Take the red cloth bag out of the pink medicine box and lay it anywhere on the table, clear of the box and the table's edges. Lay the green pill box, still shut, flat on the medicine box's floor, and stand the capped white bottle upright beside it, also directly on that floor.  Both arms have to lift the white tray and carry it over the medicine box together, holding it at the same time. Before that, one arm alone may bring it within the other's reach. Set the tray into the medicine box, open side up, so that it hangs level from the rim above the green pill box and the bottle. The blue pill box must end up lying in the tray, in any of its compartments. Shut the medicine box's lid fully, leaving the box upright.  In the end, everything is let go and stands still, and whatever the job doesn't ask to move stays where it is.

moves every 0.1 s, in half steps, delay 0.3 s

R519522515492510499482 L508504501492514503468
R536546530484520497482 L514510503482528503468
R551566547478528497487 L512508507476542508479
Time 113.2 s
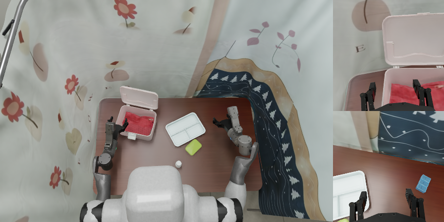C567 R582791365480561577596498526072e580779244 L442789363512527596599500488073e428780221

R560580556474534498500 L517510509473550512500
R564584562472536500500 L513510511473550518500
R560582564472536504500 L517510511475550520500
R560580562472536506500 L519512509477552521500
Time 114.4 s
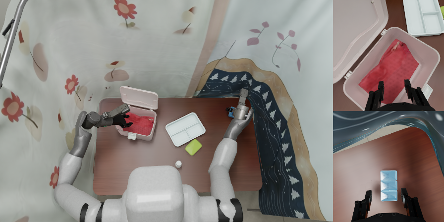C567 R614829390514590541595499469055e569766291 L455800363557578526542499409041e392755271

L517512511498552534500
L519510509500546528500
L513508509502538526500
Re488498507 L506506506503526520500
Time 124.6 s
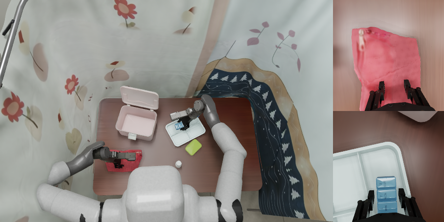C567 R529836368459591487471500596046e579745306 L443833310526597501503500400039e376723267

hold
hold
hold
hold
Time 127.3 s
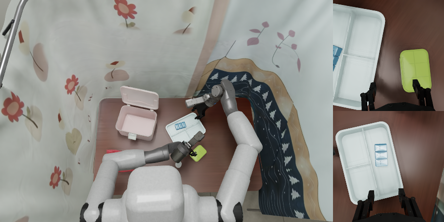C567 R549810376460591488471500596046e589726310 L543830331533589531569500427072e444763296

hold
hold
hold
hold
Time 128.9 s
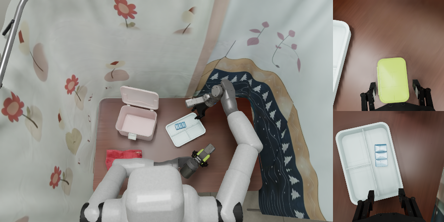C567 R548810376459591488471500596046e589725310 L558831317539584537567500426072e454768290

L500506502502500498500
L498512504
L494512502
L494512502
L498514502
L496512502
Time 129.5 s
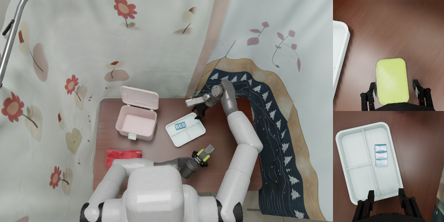C567 R548810376459591488471500596046e589725310 L559832317540584537567500426072e454768290

L498510500
L500512500
L498512500
L498510500
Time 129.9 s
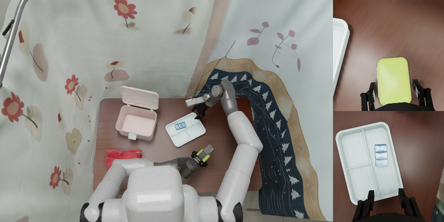C567 R548810376459591488471500596046e589725310 L558834317540584537567500426072e454768290

L500512500
L500510500e501508488
L500504500500498500481e501508490
L500502498498498500481
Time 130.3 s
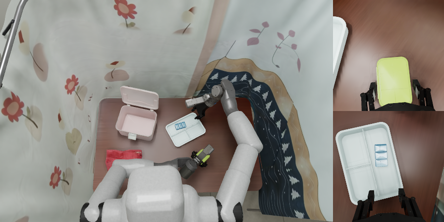C567 R548810376459591488471500596046e589725310 L558836317540584537567500426072e454768290

L500500502500500500488
L498500502500500500490
L498500502500500500490
L498500502500500500490
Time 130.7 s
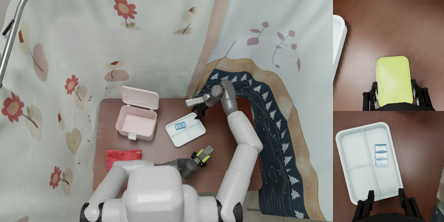C567 R548810376459591488471500596046e589725310 L558837317540584538568501426064e454769288

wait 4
L494466502
L488432507
L458414531500506498490
L423418549500512500490
L400424566502514502490
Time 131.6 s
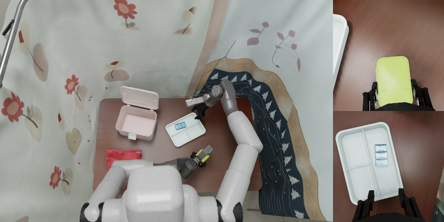C567 R548810376459591488471500596046e589725310 L557833317539584537568501426064e451768290

L402426562500514500490
L398428565502514500490
L398428567502514500490
L394434567502514502490
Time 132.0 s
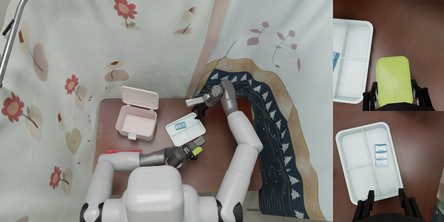C567 R548810376459591488471500596046e589725310 L539817327542585531559499420064e433761296

L390438569502512502490
L386452571502514502490e406394506
L384464573502514502490e414388499
L375482576502514506490
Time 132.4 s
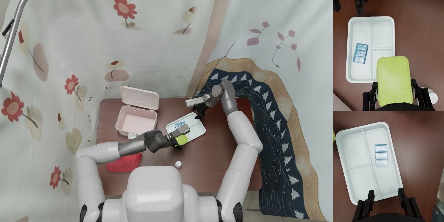C567 R548810376459591488471500596046e589725310 L518805338545586525550499413064e414746300

L374494572500514506490
L376500570500514504490
L378502570500514504490
L394502561500512504490
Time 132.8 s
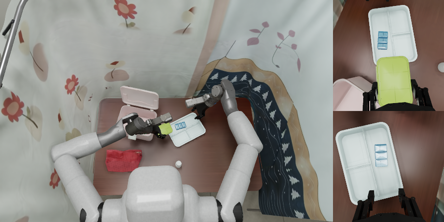C567 R548810376459591488471500596046e589725310 L498800350547586520540499408064e400730299

L411500552500508504490
L440502536500506504490
L457502525
L481502511e498506498
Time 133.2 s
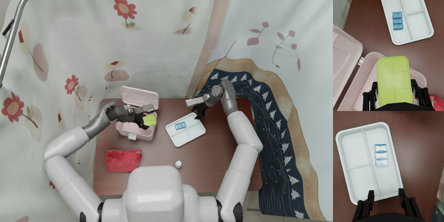C567 R548810376459591488471500596046e589725310 L476800362548587514530499405064e394720296

L492502504
hold
hold
hold
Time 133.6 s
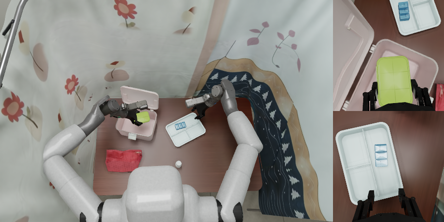C567 R548810376459591488471500596046e589725310 L469800366547587514528500404064e393719295

L502530500500502500490
L506560500500504498490
L506598496
L502618496
L499614492
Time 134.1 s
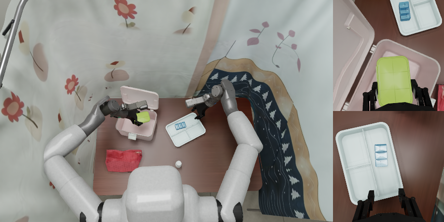C567 R548810376459591488471500596046e589725310 L469803367548587514527501404064e394721296

L499600492
L500574496
L500558496e518538499
L502540498e514532497
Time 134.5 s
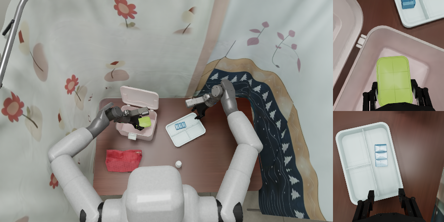C567 R548810376459591488471500596046e589725310 L470825367548587513526500404064e399731298

L506532496
L506516500500500500514
L504506500500500500509
L504500500500500500508
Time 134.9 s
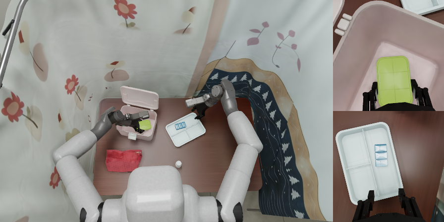C567 R548810376459591488471500596046e589725310 L469834366548587513526500404064e402736298

hold
hold
hold
hold
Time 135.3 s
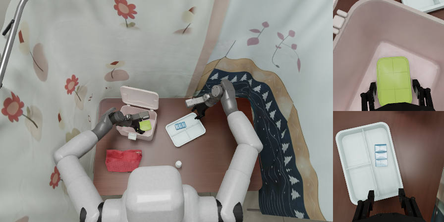C567 R548810376459591488471500596046e589725310 L469835366547587513527500404072e402737298

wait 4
R507534492503492492485 L500484500
R513570481505482484484 L500468500
R514590469505478482489 L498430504
R512590469507478482500 L498402504
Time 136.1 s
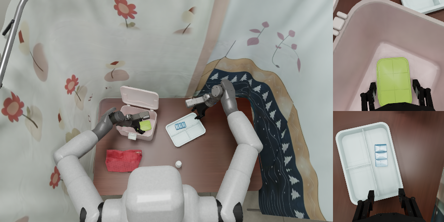C567 R549812376461592489470499595041e589726310 L470835366547587512526499404072e401736298

R512568473503482486500 L500370506
R505548480501488490500 L500356502
R502524494502494496500 L534378470502502504500
R500508494 L566408436501504508500e490486495
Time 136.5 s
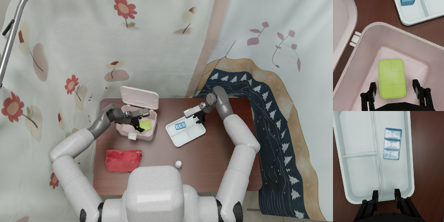C567 R552828371475596488456500590031e587729310 L470818365547588512527499404072e397730297

L594456404499508510484e508514505
Re496488506 L598490402499506510484
Re496488506 L603524389495506510489
L599538394497506510500
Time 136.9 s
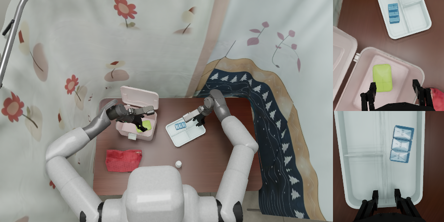C567 R553831370477596488454500589031e586731310 L478800357543590512526500404069e395725296

L599548392495506510500
L599552394495506510500e578534537
L596552398495506510500
L588554402497506512500
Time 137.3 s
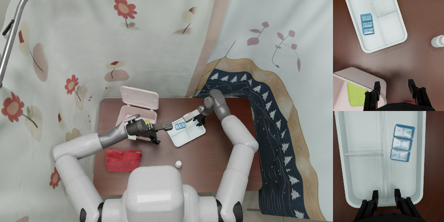C567 R553831370477597488453500589031e586729310 L500806335534594509524501403056e406735301

L577548413497506510500
L567542422497506510500e585522517
L545530447499502508500e565502516
Re494488506 L530522466
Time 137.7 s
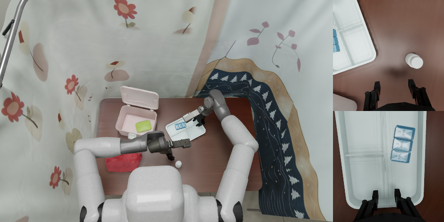C567 R553831370477597488454500589031e586729311 L518815315527596506521500402056e422741307

Re494488506 L511512489
R506500502 L504506494e510490505
Le504488506
L496502502
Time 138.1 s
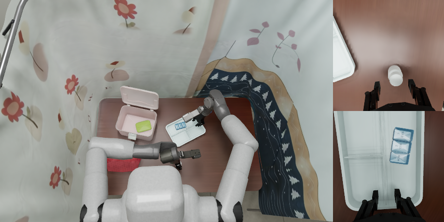C567 R553831370477596488454500589031e586728311 L525819308524597505520500402056e432743309

hold
hold
hold
hold
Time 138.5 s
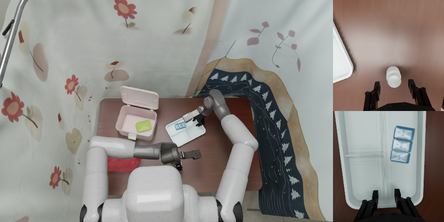C567 R553831370477596488453500588031e586728311 L525820308524597505520500402056e433742309

hold
hold
R502504498500502498500 L498504498500500502500
R506510496 L496510496
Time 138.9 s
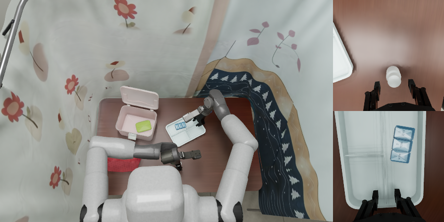C567 R553831370477597488453500589031e585728311 L525820308524597505520500402056e433742309

R504508496500502500500 L498508496e511470513
R506510496 L500510496e513460519
R504514496 L498510504
R502512498 L500510500
R502512498 L502510498e515474511
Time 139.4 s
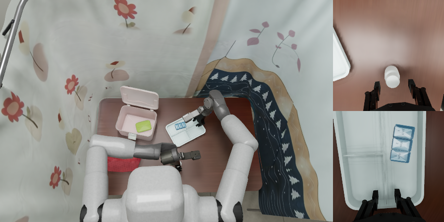C567 R553832370477597489455500589031e585728311 L525822307524597505521500402056e434740310

R502514498 L502512496e517468513
R502512498 L498510504
R502512498 L500510500
R502514498 L502510500
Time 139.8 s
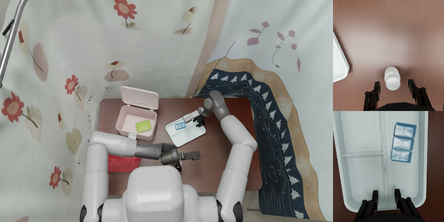C567 R553834370477597489455500589031e585729311 L525824307524597505520500402056e435735312

R502512498 L502510496e512486505
R502508498 L502512496e514484507
R502504498 L500512500
L500510500
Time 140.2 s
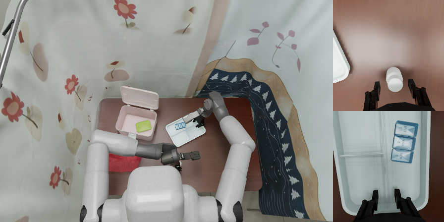C567 R553836370477597489455500589031e584731311 L525826307523597505520500402056e437734313

L500510498
L502512498
Re498490504 L502510498
Re498490504 L502510496
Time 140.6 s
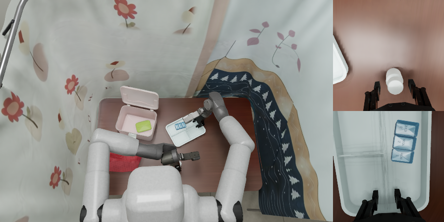C567 R553836370477597489455500589031e583731311 L524828307523597505520501402056e438732314

L502512496
L502512496
L502512496
L502512496
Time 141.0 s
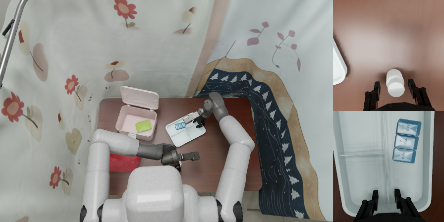C567 R554837370478597488455500589031e583730312 L524830307523597505520501402056e438733313

L502510496
R498500500500500500470 L502506498498500500468
R498500500500500500470 L502502498498500500468
R500500500500500500481 L502500498500502500479
